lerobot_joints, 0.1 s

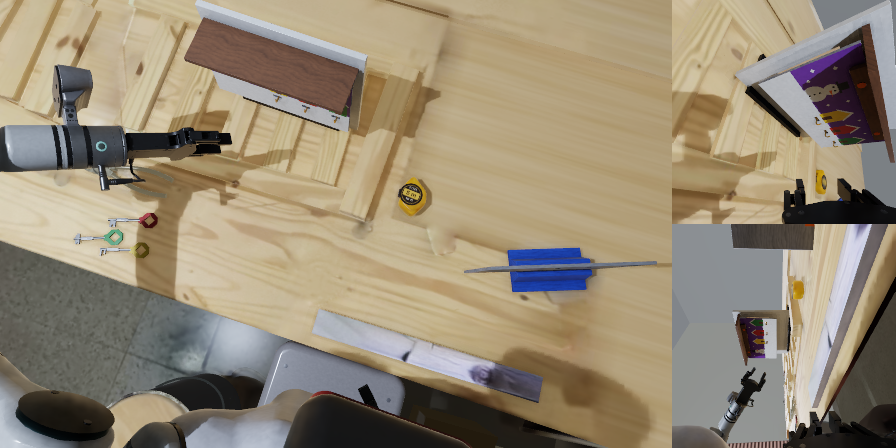R joints -42 107 -147 -56 -14 -74 85, 82 -32 27, 69 72 -6, -3 -4 -100, 17. L joints -5 -71 79 67 64 79 181, 376 319 151, 50 -68 -54, 15 -55 82, 43. Camera 173 51 794, 21 7 -97, 32 -95 0
{"right_j1.pos": -41.6, "right_j2.pos": 106.9, "right_j3.pos": -147.5, "right_j4.pos": -56.0, "right_j5.pos": -14.5, "right_j6.pos": -73.9, "right_j7.pos": 85.4, "right_grip.pos": 27, "left_j1.pos": -5.2, "left_j2.pos": -71.1, "left_j3.pos": 79.0, "left_j4.pos": 66.7, "left_j5.pos": 63.7, "left_j6.pos": 79.3, "left_j7.pos": 180.9, "left_grip.pos": 68}

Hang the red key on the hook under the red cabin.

{"right_j1.pos": -41.6, "right_j2.pos": 106.9, "right_j3.pos": -147.5, "right_j4.pos": -56.0, "right_j5.pos": -14.5, "right_j6.pos": -73.9, "right_j7.pos": 85.4, "right_grip.pos": 28, "left_j1.pos": -9.7, "left_j2.pos": -66.5, "left_j3.pos": 82.4, "left_j4.pos": 63.2, "left_j5.pos": 66.7, "left_j6.pos": 84.1, "left_j7.pos": 182.9, "left_grip.pos": 68}
